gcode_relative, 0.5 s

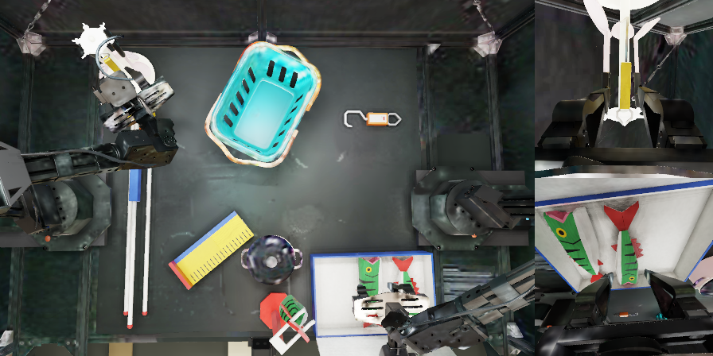R -183 -257 77, 16 -1 -99, -3 100 -1, 60. L 278 304 157, 79 54 -31, -57 82 -1, 29. Camera -1 3 888, 9 -1 -100, 0 -100 1

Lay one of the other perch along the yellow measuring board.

T1 G91 G1 X0.8 Y-3.3 Z-17.2 A-0.6 B13.5 C0.1 S60.4
T2 G91 G1 X0.0 Y0.0 Z0.0 A0.0 B0.0 C0.0 S30.0
